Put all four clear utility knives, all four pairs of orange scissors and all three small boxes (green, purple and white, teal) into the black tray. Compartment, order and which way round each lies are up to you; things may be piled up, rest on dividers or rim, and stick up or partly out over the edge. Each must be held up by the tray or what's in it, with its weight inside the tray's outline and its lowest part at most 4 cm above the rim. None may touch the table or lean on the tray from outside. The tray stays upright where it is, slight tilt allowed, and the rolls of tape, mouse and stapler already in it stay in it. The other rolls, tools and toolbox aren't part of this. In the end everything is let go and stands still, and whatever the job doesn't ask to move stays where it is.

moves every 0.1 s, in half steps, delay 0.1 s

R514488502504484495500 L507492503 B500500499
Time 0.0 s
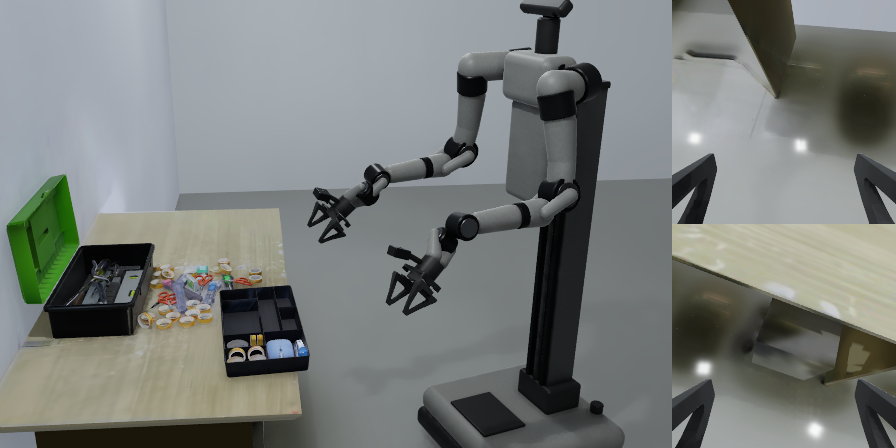C520 R483698770426566485462479590089e594643806 L534696643436567463465517592089e639643696

R526474504508470492500 L514480503
R532466511512462492500 L516476504
R538474513513462490500 L523482503
R542476509512462487500 L523482503
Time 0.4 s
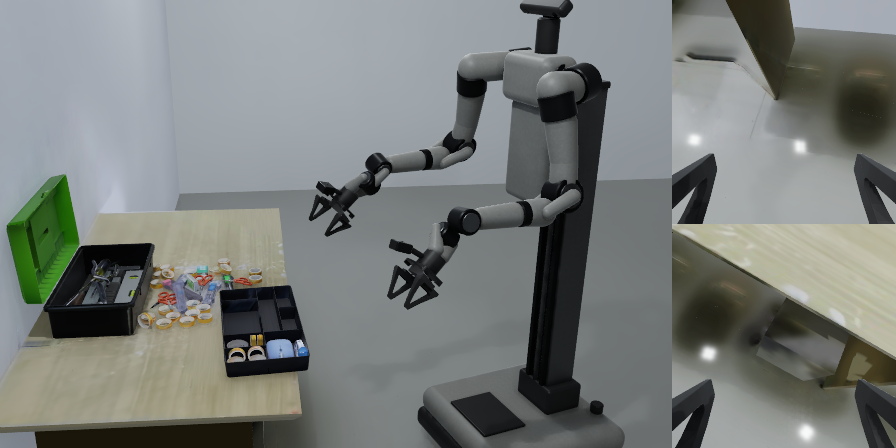C520 R486692771433570474444477580089e594640816 L535693645435567463465517592089e641643696

R539474510511462489500 L523478501
R537472509511462489500 L522478500e519508512
R538472507511462489500 L522478500e518508514
R538472507513462488500 L522482505
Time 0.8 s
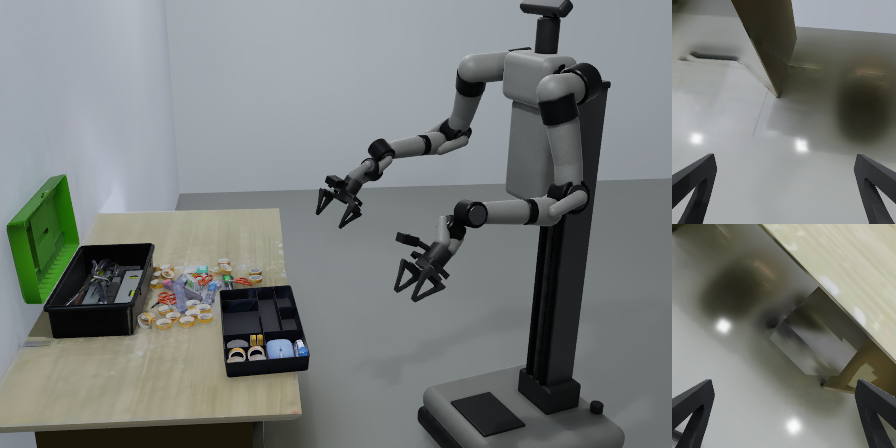C520 R494688772448577463424477561089e593632830 L539688645436567462464518592089e645645697

R536468506513462490500 L517480511
R534464506510462491500 L519480506
R536466506510460491500 L521478502
R537466504511460489500 L520478504
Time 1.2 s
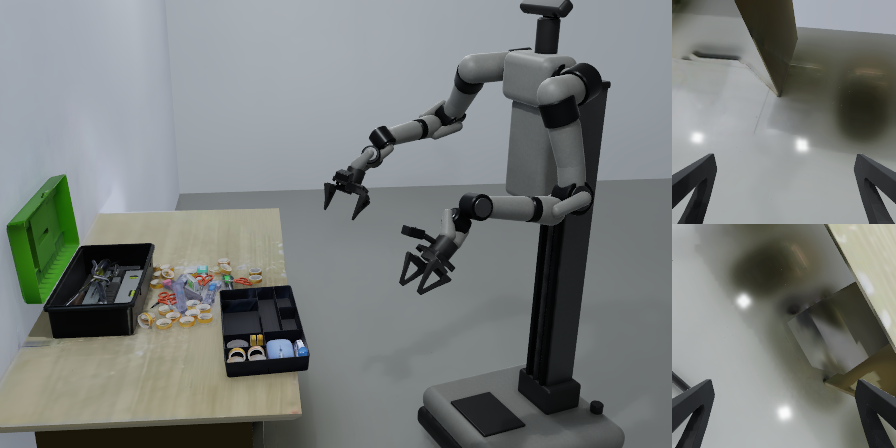C520 R502683774465584458409480537089e589622840 L542684647436566462464518592089e648646699

R535466504511460489500 L519480506
R533464503510460491500 L519480506
R537466504510460491500 L520480504
R537466504510462491500 L519478506
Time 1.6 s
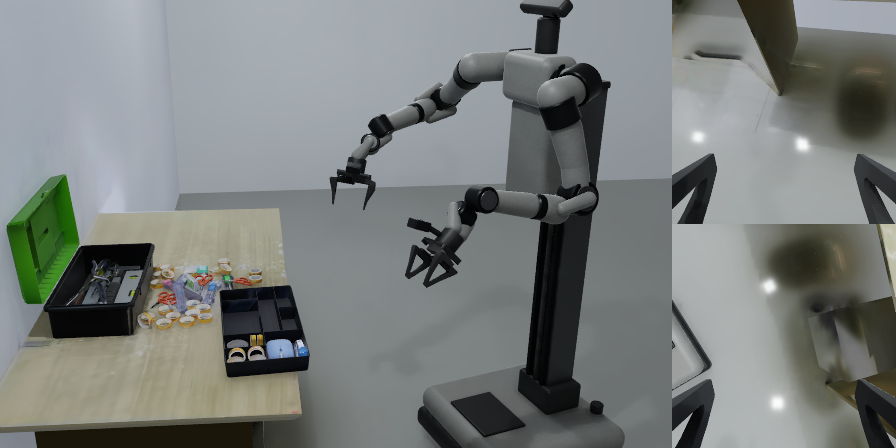C520 R510677776485589457401487507089e585608847 L546680648436566462464518592089e652646700

R537466504510462491500 L520478504
R533468503510464491500 L519480506
R528472505509468493500 L516484504
R523476503506474496500 L514488503
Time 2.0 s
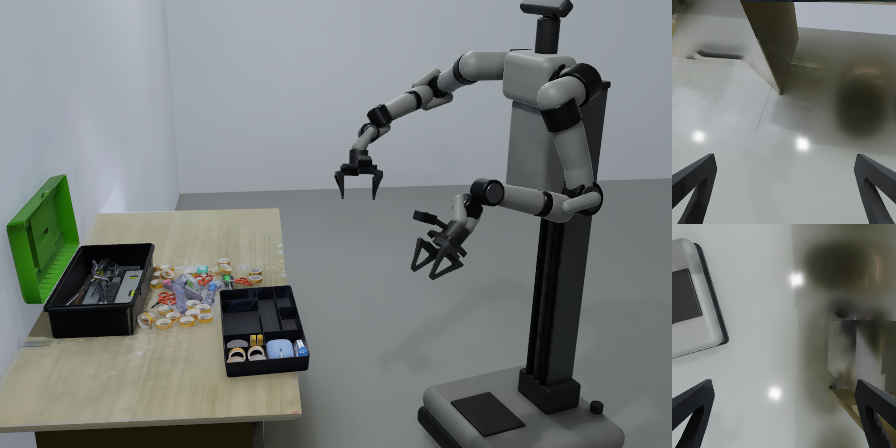C520 R517671777501592461402494483089e583600850 L549676650436566462464518592089e655647700

R513486499505484498500 L509492499
R513490499505488498500 L508492501
R514488497503486497500 L507492503
R514484497503484497500 L508490501
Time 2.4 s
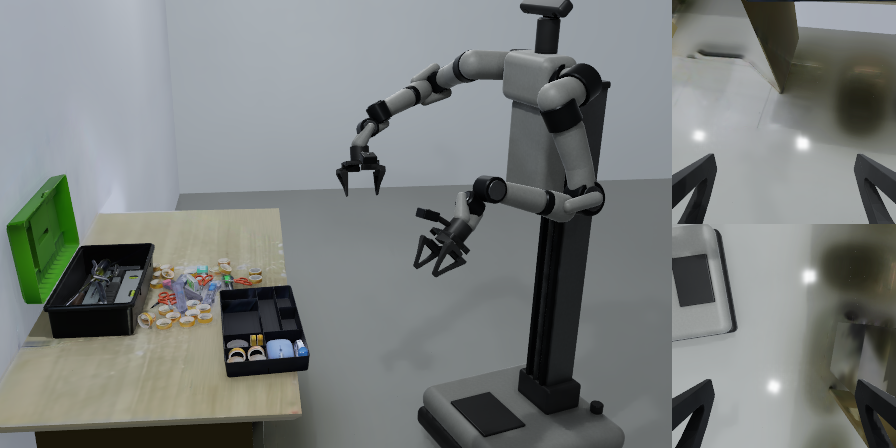C520 R519670777506593464403497475089e582597850 L550675650436566462464518591089e656647700

R513486501503484497500 L508492501
R514486502503484497500 L508492501
R514488502503486497500 L506492502
R508492501503492499500 L506494502
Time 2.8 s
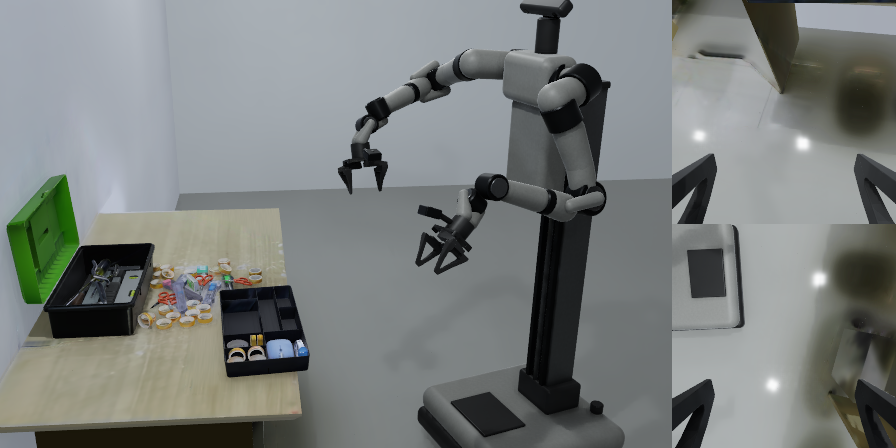C520 R521667777512593466406500465089e582595850 L551674650436566462464518591089e657647700

R503496499 L504496502
hold
R503498497
R503498497
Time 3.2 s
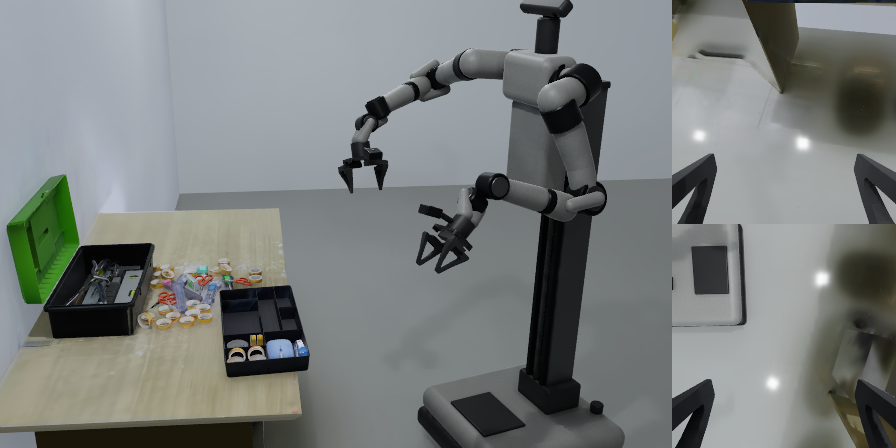C520 R522667778513593467407500464089e582594850 L552673650436566462464518591089e657647700

R503498497
R503498497
hold
hold
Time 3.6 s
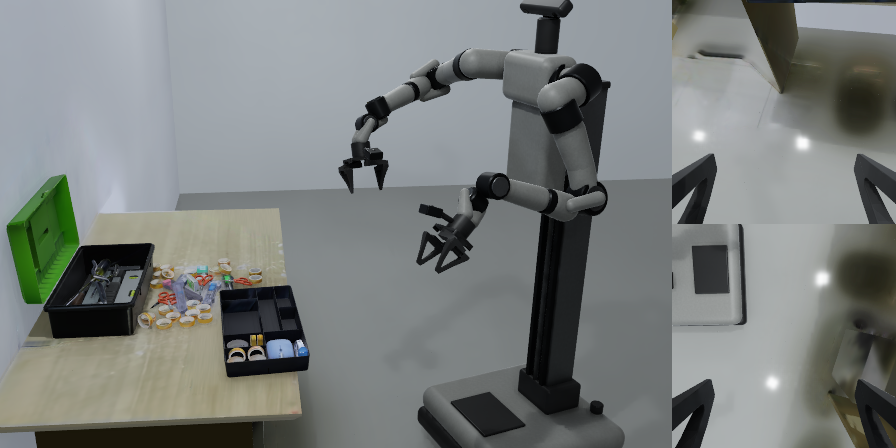C520 R522667777513594467407500463089e582594850 L552673650436566462464518592089e657647700

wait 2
B505501500
B510502500
B514503500
B518504500
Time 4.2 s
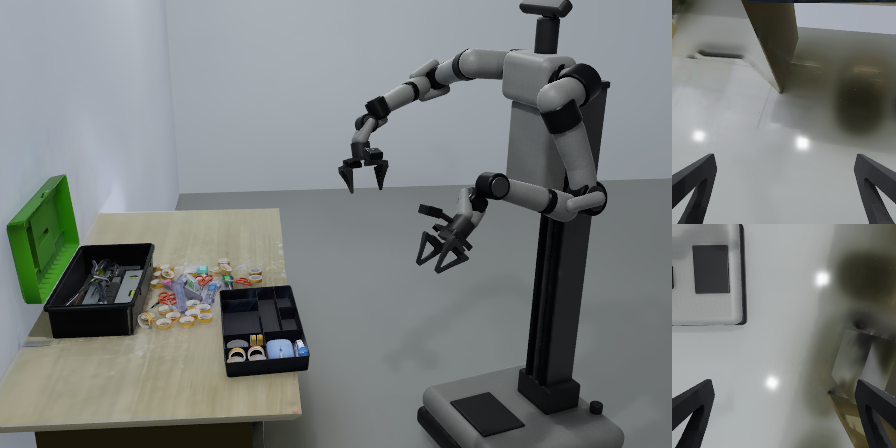C520 R521667777513594467407500463089e581594850 L551673650436567462464518592089e656647700

B519504500
B519504500
B519504500
B519504500
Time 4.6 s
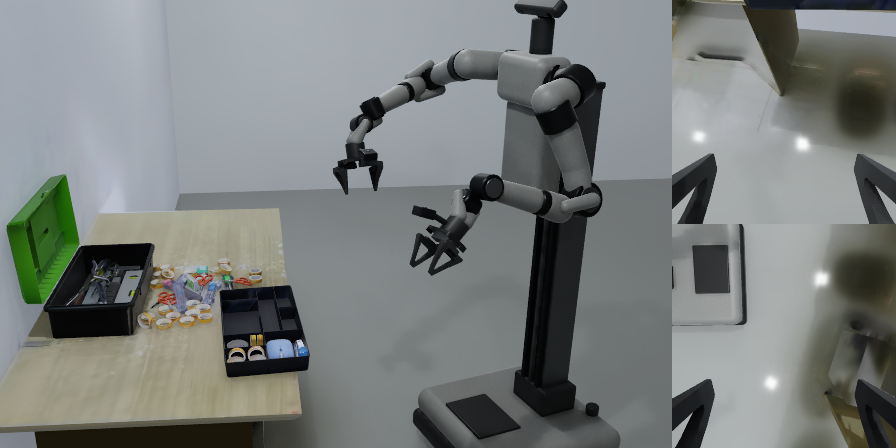C520 R517667774513594467407500463089e577594847 L547673647436567462464518592089e652647697

B519504500
B519504500
B519504500
B519504500
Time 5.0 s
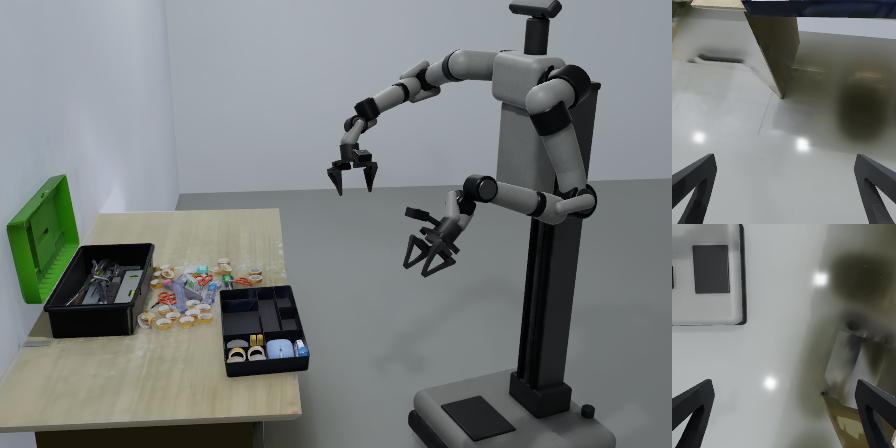C520 R513667772513594467407500463089e573594845 L543673645436567462464518592089e648647694

B519504500
B519504500
B519504500
B520504500
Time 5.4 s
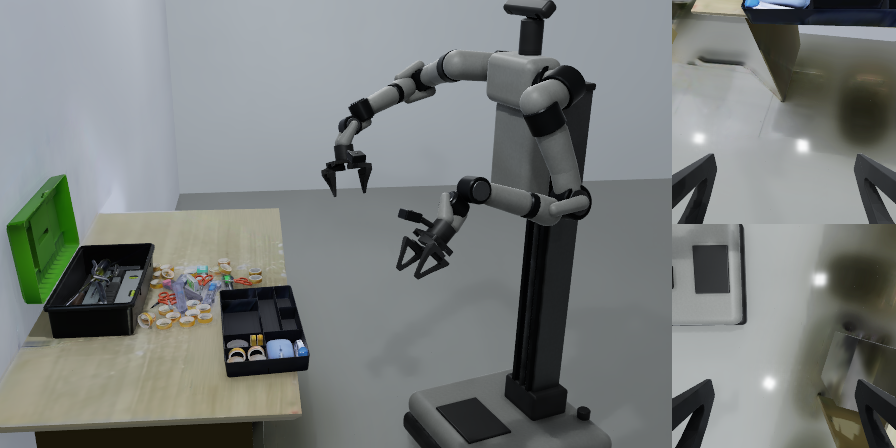C520 R508667769513594467407500463089e568594842 L538673642436567462464518592089e643647691

B520504500
B520505500
B519505500
B519505500
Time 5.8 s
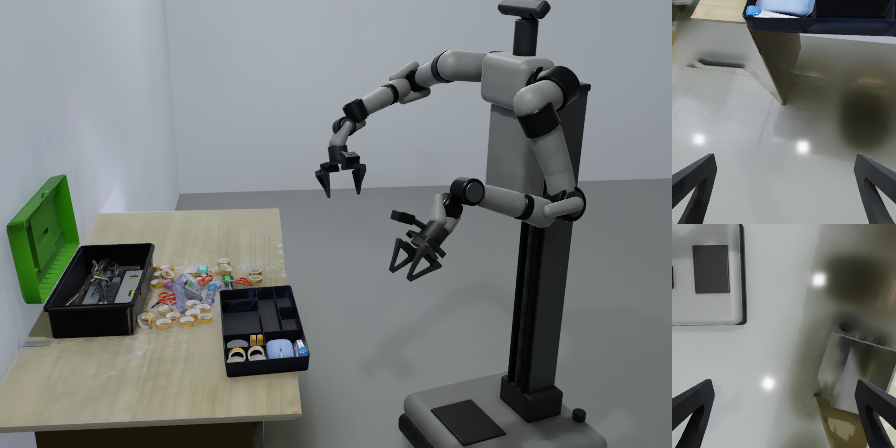C520 R504667766513594467407500463089e564594839 L534673639436567462464518592089e640647689

B519504500
B519504500
B519504500
B519504500
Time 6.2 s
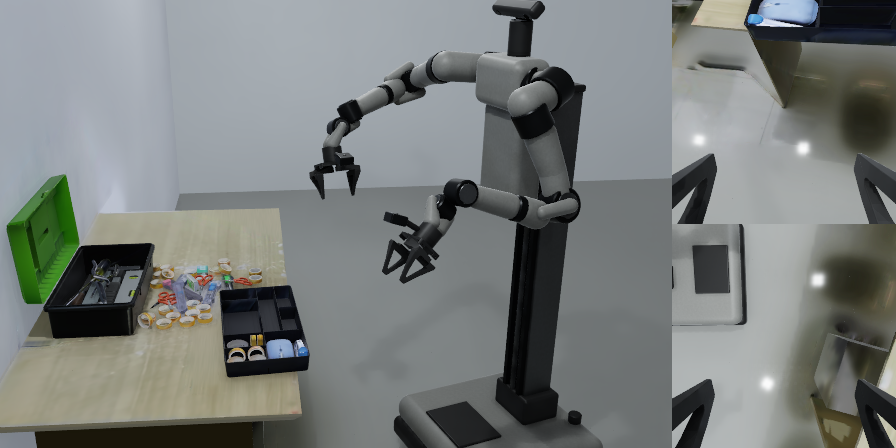C520 R500667763513594467407500463089e560594836 L530673636436567462464518592089e635647686

B519504500
B519504500
B519504500
B519504500
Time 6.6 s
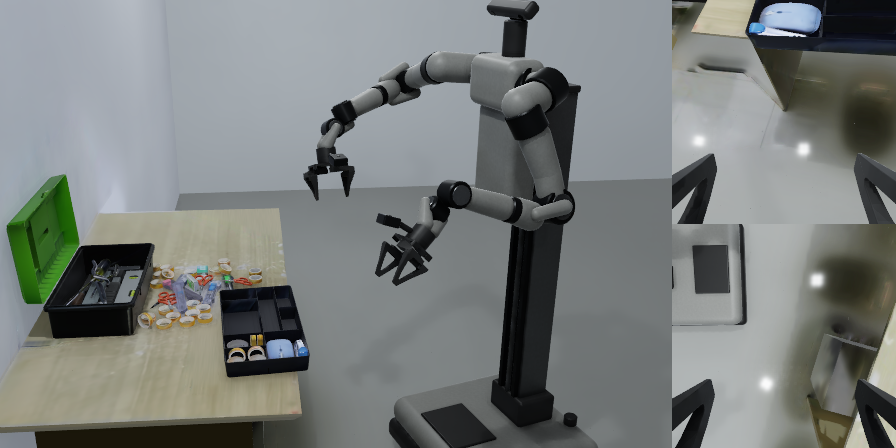C520 R496667761513594467407500463089e556594834 L526673634436567462464518592089e631647683

B520504500
B520504500
B520504500
B519504500
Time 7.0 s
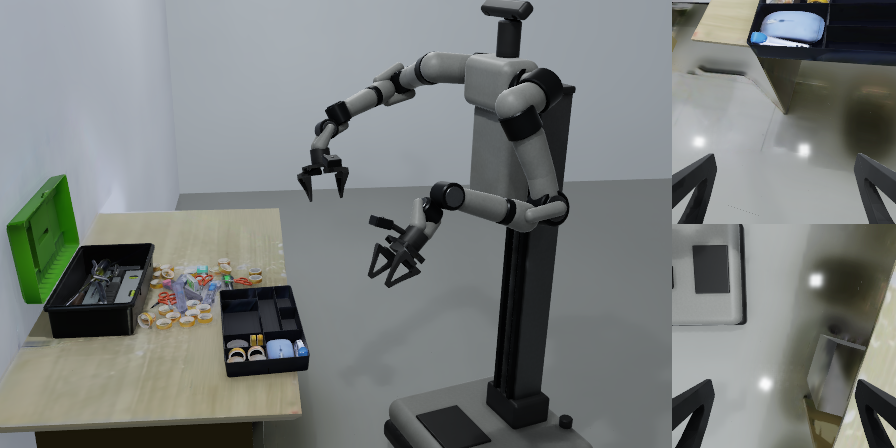C520 R491667758513594467407500463089e551594831 L521673631436567462464518592089e626647680

B519504500
B519504500
B519504500
B519505500
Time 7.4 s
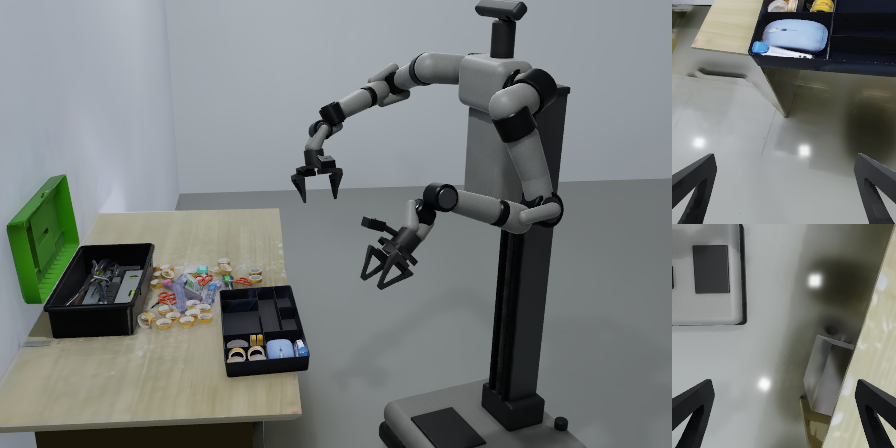C520 R487667755513594467407500463089e546594828 L517673628436567462464518592089e622647678

B519505500
B519504500
B519504500
B519504500
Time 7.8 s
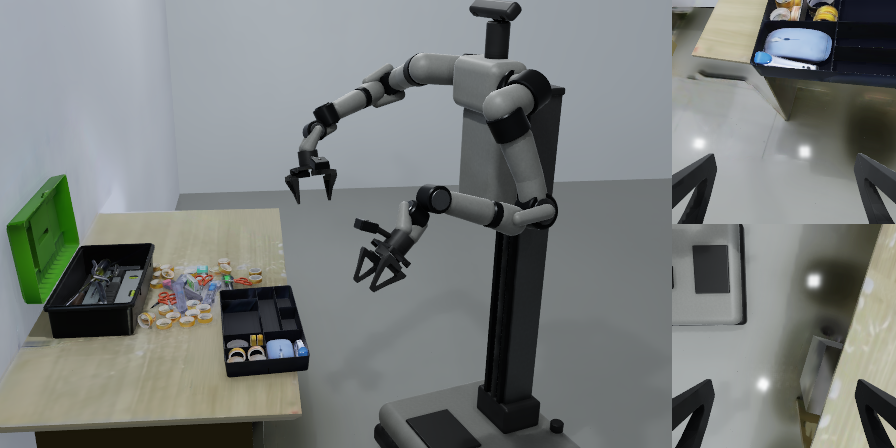C520 R483667752513594467407500463089e543594826 L513673626436567462464518592089e619647675

B519504500
B520504500
B520504500
B520504500
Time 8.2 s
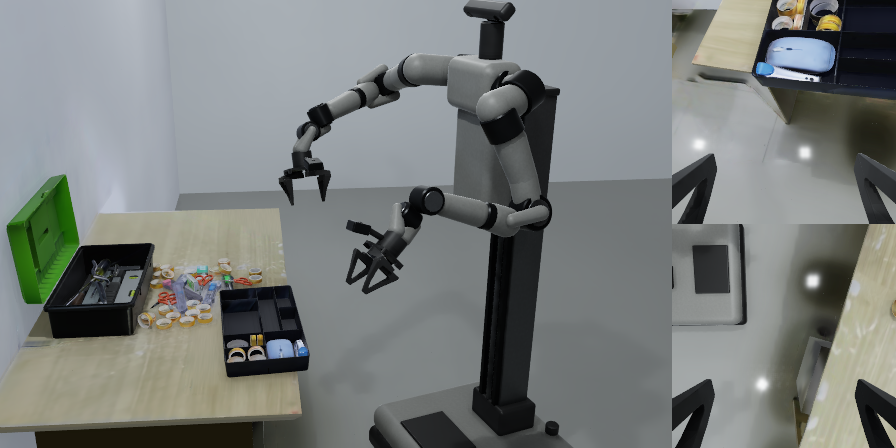C520 R479667750513594467407500463089e539594823 L509673623436567462464518592089e614647673

B519504500
B519504500
B519504500
B519504500
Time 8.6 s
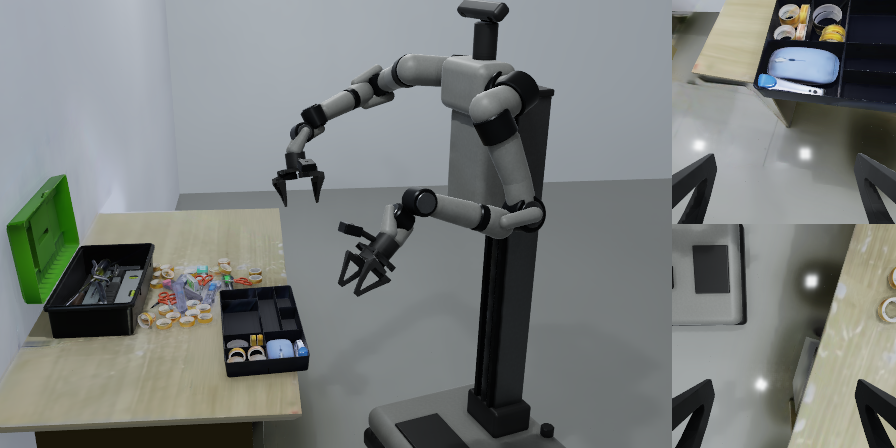C520 R474667747513594467407500463089e534594820 L504673620436567462464518592089e609647669

B519505500
B519505500
B519505500
B519504500
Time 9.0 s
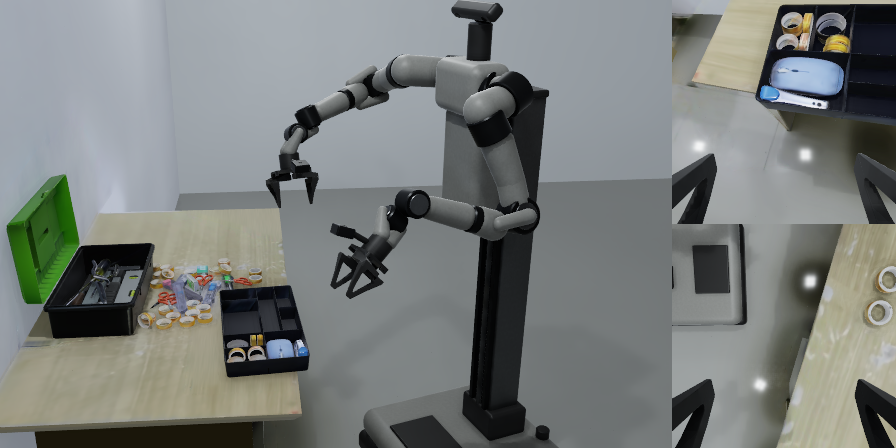C520 R470667744513594467407500463089e530594817 L500673617436567462464518592089e606647667

B519504500
B519504500
B520504500
B520504500
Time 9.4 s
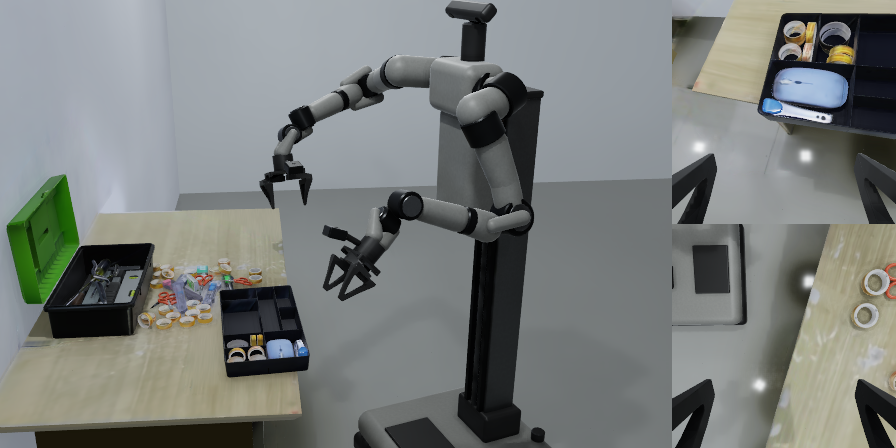C520 R466667741513594467407500463089e526594815 L496673615436567462464518592089e601647664

B520504500
B519504500
B519504500
B519504500
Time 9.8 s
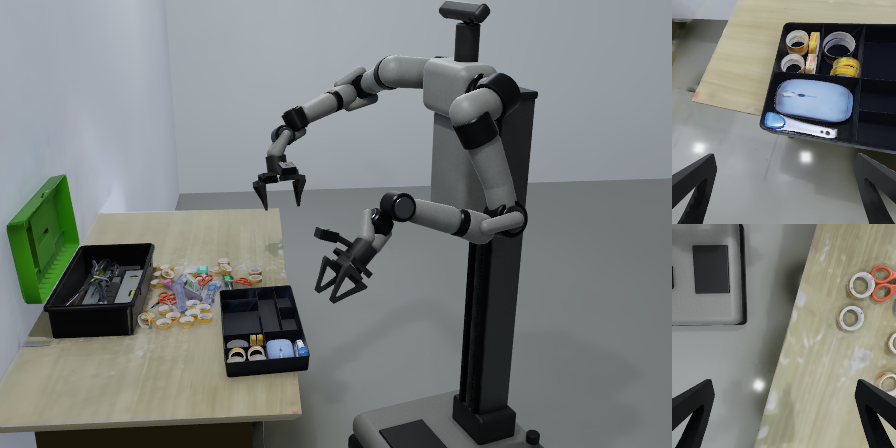C520 R462667739513594467407500463089e521594812 L492673612436567462464518592089e597647661

B519504500
B519504500
B519504500
B519504500
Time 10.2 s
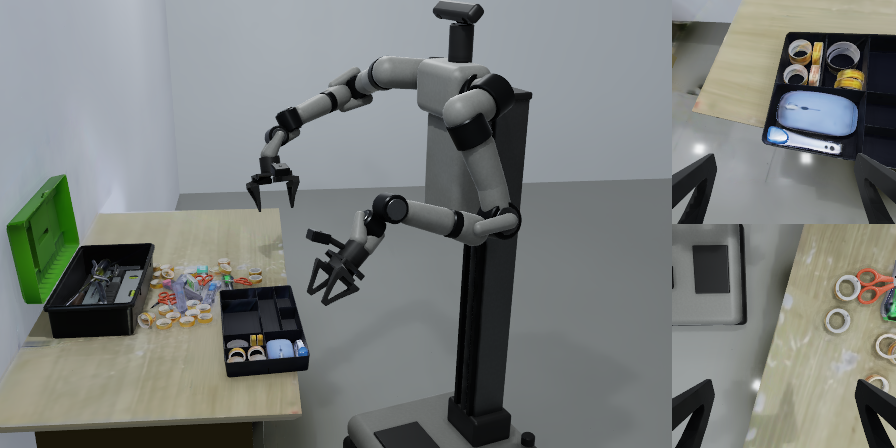C520 R458667736513594467407500463089e517594809 L488673609436567462464518592089e593647659

B519504500
B519504500
B519505500
B519505500
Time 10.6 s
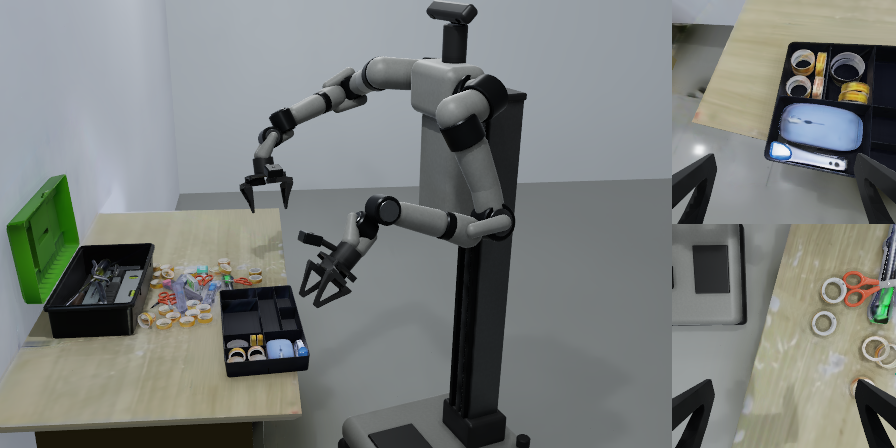C520 R453667733513594467407500463089e513594806 L483673606436567462464518592089e589647656

B520505500
B520504500
B520504500
B519504500
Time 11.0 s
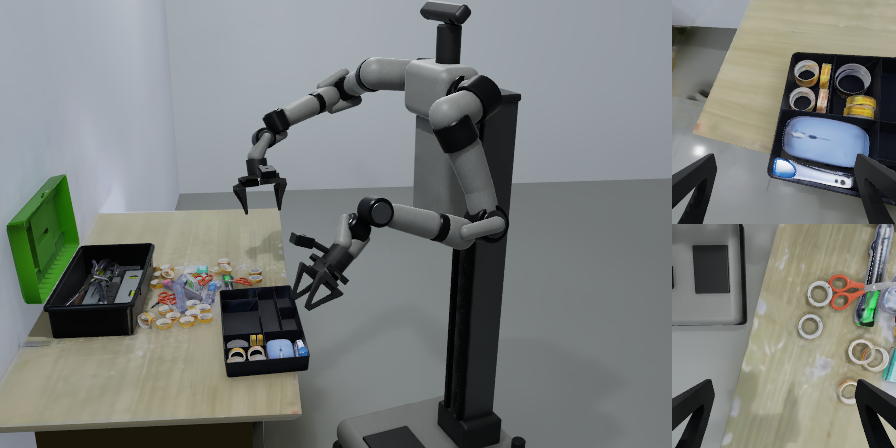C520 R449667730513594467407500463089e508594803 L479673603436567462464518592089e584647653

B519504500
B519504500
B519504500
B519504500
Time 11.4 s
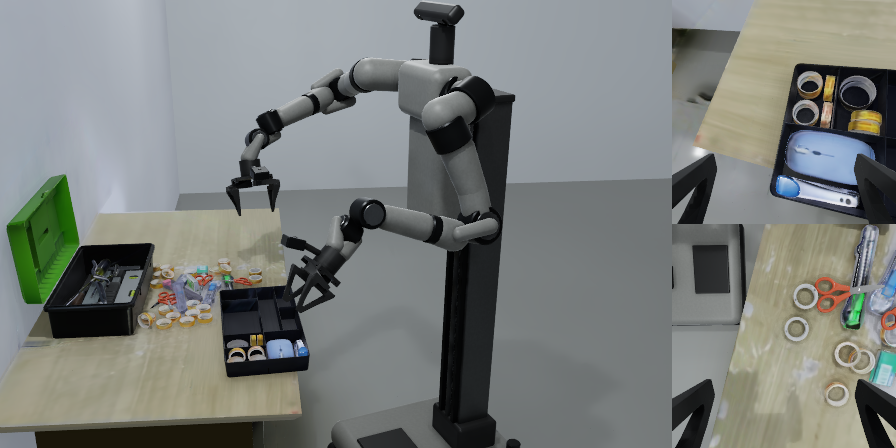C520 R445667728513594467407500463089e504594801 L475673601436567462464518592089e580647651

B519504500
B519504500
B519504500
B519504500
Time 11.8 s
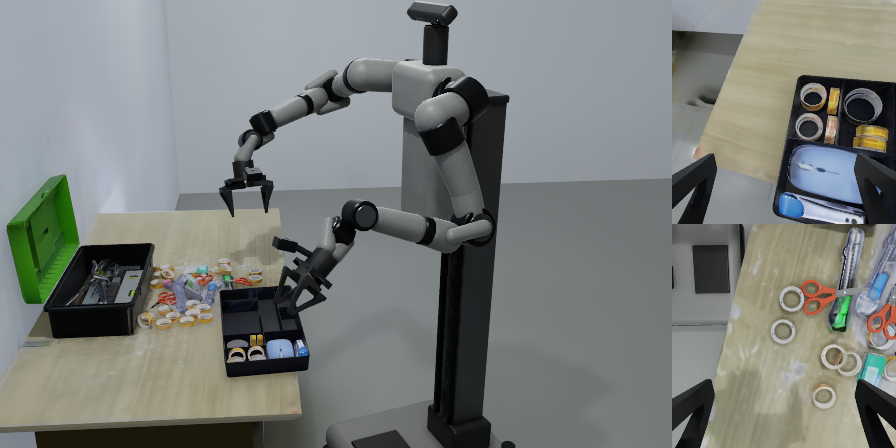C520 R441667725513594467407500463089e500594798 L471673598436567462464518592089e576647648

B519504500
B520504500
B520504500
B520504500
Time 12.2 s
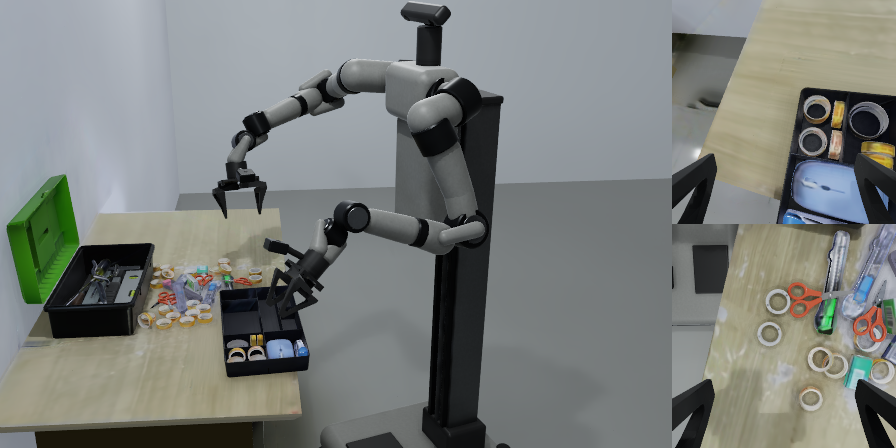C520 R436667722513594467407500463089e496594795 L466673595436567462464518592089e572647645

B519505500
B519505500
B519504500
B519504500
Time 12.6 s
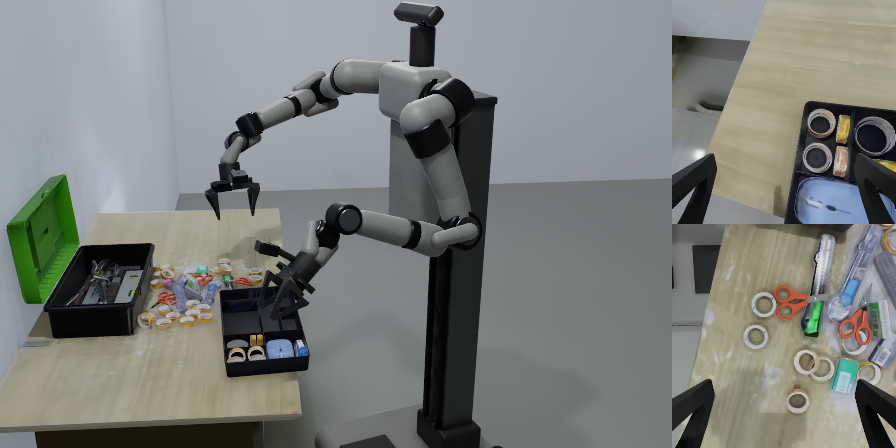C520 R432667719513594467407500463089e492594793 L462673593436567462464518592089e567647642

B519504500
B519504500
B519504500
B519504500
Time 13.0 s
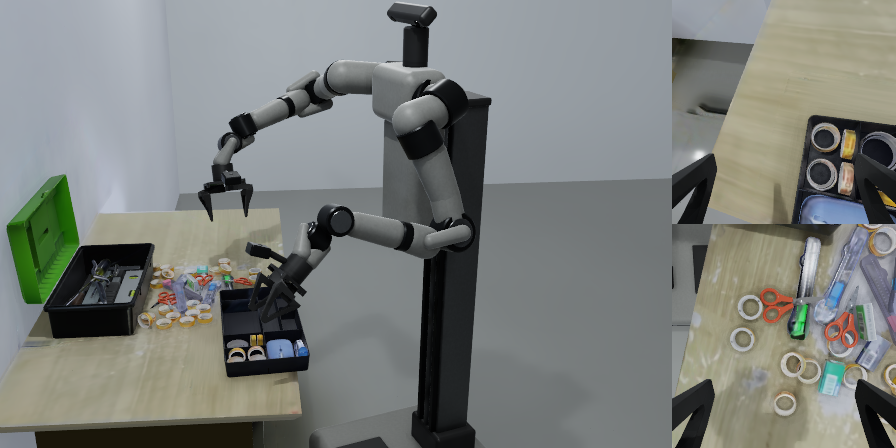C520 R427667716513594467407500463089e487594790 L457673590436567462464518592089e563647639

B519504500
B520504500
B520504500
B520504500
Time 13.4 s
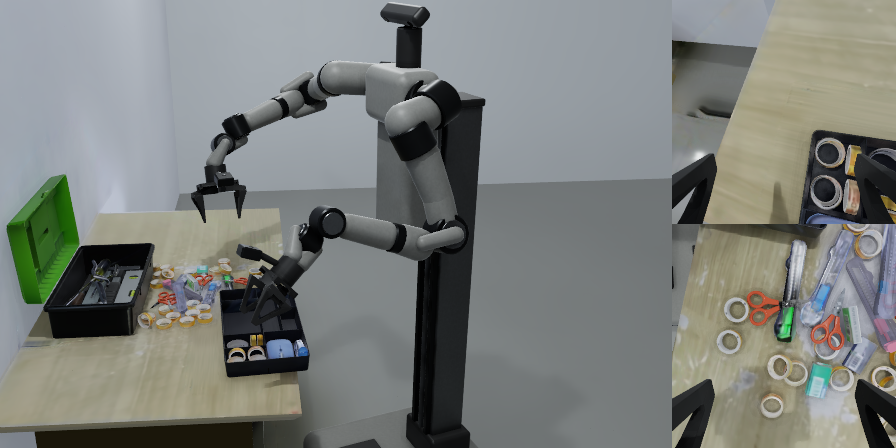C520 R423667714513594467407500463089e483594787 L453673587436567462464518592089e558647637

B519504500
B519505500
B519505500
B519505499
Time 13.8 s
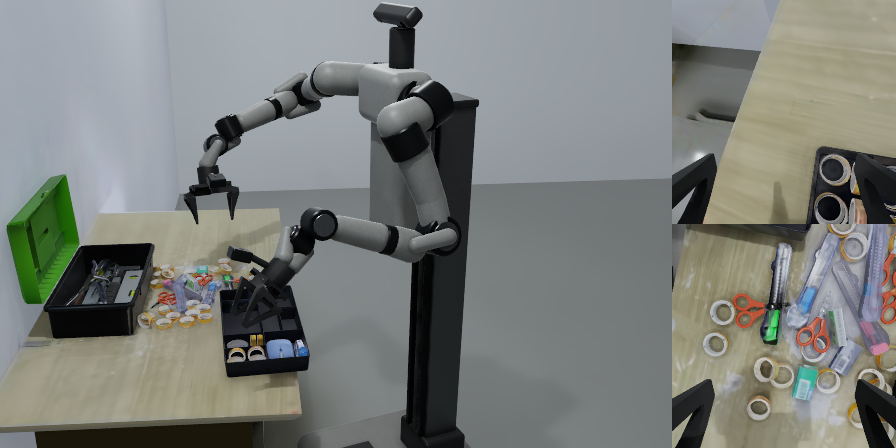C520 R419667711513594467407500463089e479594784 L449673584436567462464518592089e555647634

B519504500
B519504500
B519504500
B519504500
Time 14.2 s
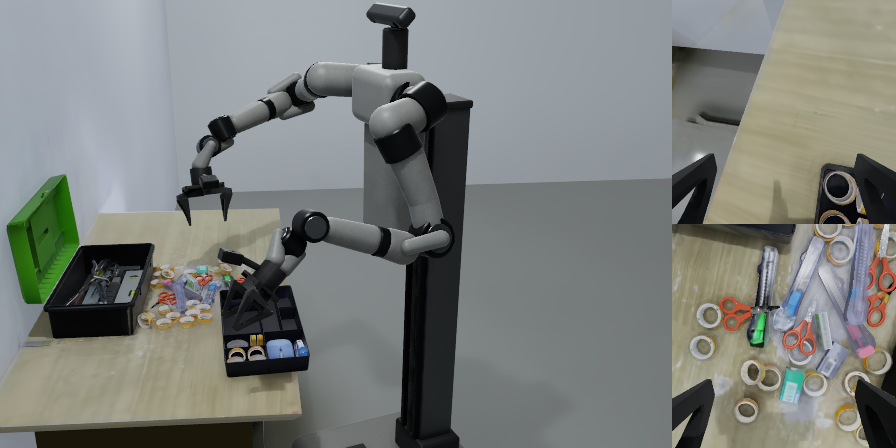C520 R415667708513594467407500463089e475594782 L445673582436567462464518592089e550647631

B519504500
B519504500
B520504500
B520504500
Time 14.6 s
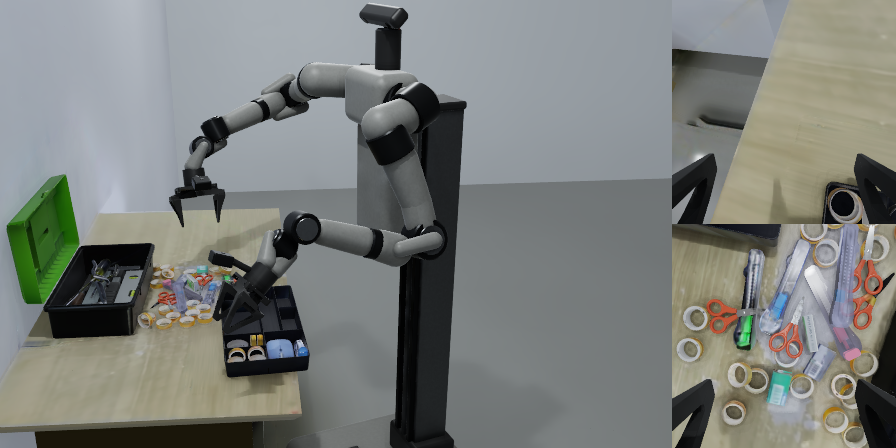C520 R411667706513594467407500463089e470594779 L441673579436567462464518592089e546647629

B520504500
B519504500
B519504500
B519504500
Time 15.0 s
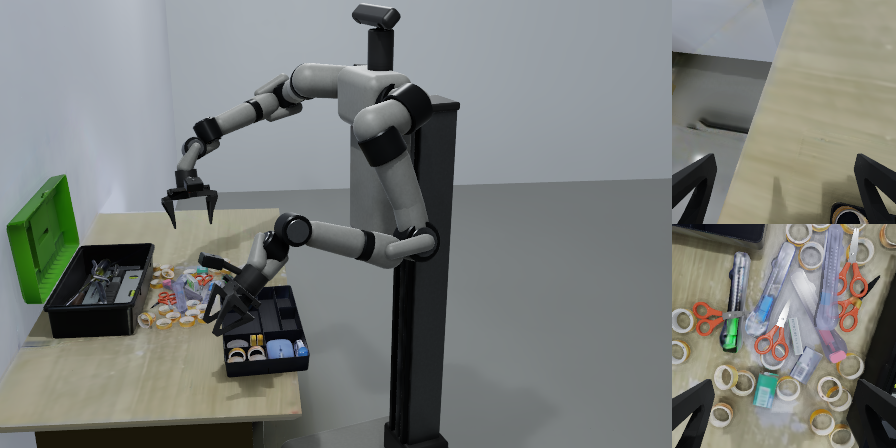C520 R406667703513594467407500463089e466594776 L436673576436567462464518592089e541647625

B519504500
B519504500
B519504500
B519505500
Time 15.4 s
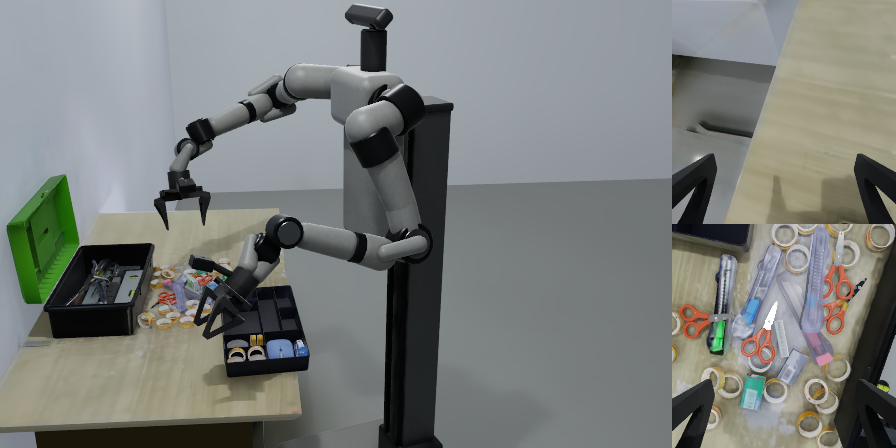C520 R402667700513594467407500463089e461594773 L432673573436567462464518592089e537647623

B519505500
B515504500
B510502500
B505501500
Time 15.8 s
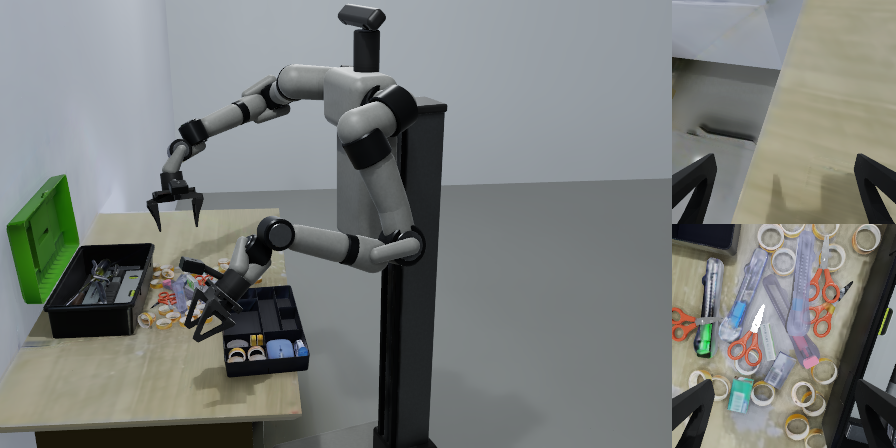C520 R398667697513594467407500463089e458594771 L428673571436567462464518592089e534647621

hold
hold
hold
R502514484507502503500
R505530467515504506500
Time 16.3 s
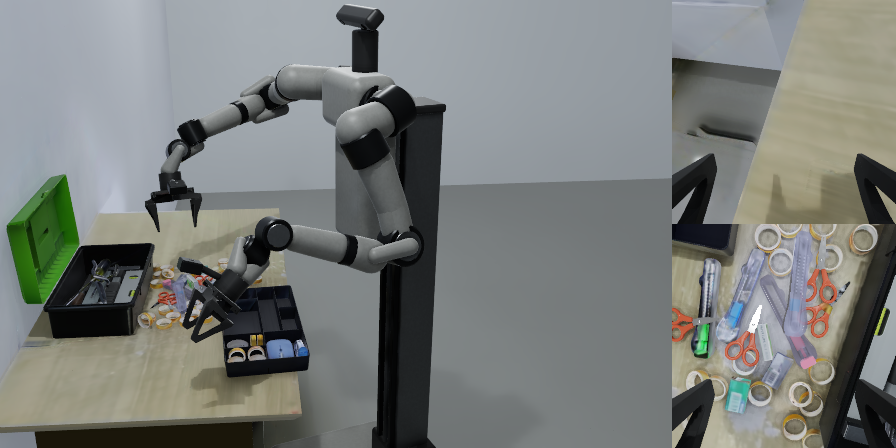C520 R397667698512594469407500463089e457595770 L428673571436567462464518592089e533647620

R513538447514504503460
R511534442514504503460
R503530445515506506463
R500532448514506508484
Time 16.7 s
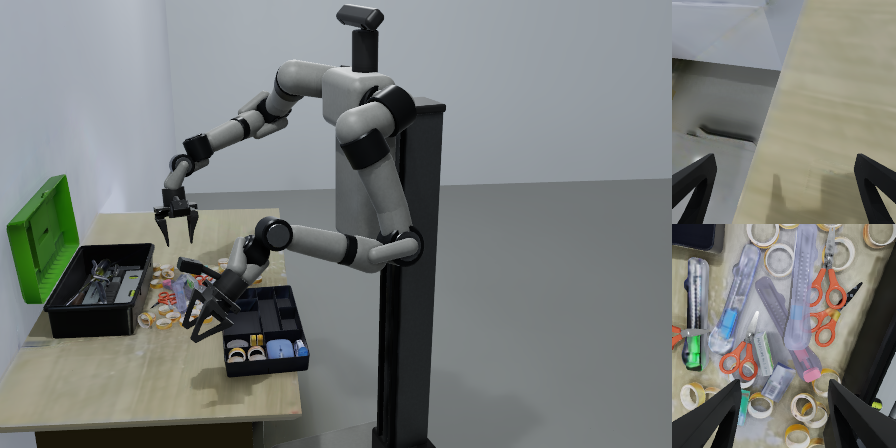C520 R400676690508598481406501465047e455604763 L428673571436567462464518592089e533647620

R501536451515506506500
R503536450515506506500
R504536454515506506500
R501538460513504505500
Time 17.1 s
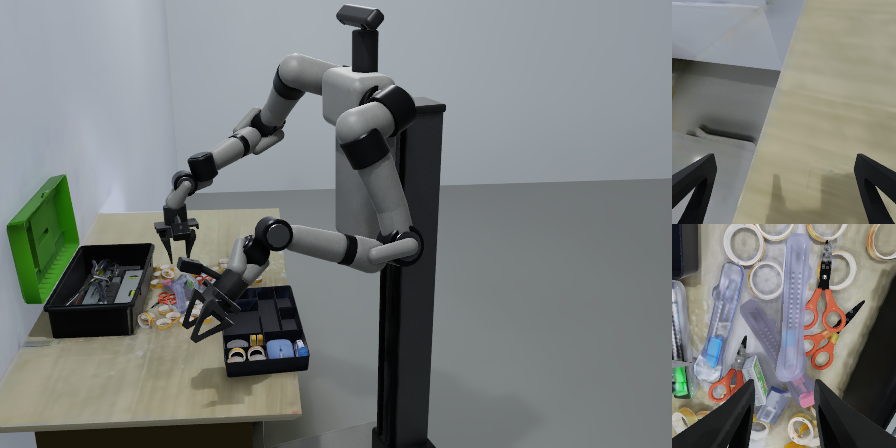C520 R401684681503600492405500468037e452612753 L428673571436567462464518592089e533647620

R499524476507504503500
R499522487506502502500
R498526495506502502500
R500532500506504500500
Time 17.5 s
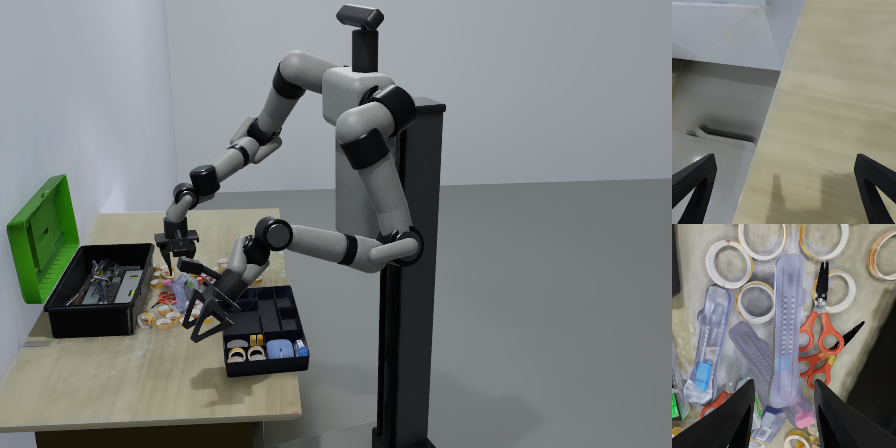C520 R401690677500600498405500469037e450615746 L428673571436567462464518592089e533647620

R503522493
R500518496
R498518499
R500520500
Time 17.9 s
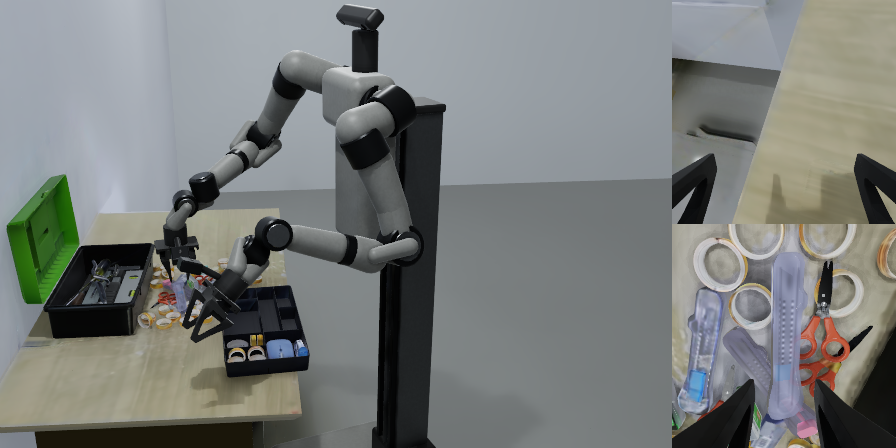C520 R401693677500600500404500471037e450617744 L428673571436567462464518592089e533647620

R501520498
R499514497
R501514498
R499514497
